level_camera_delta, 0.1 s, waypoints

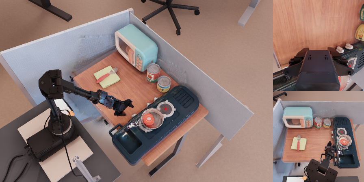R -41 1018 527, 40 87 28, 69 -48 54, 42. Camera 1068, 0 85 52, 100 0 0

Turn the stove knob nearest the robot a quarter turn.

R492483511499496500499
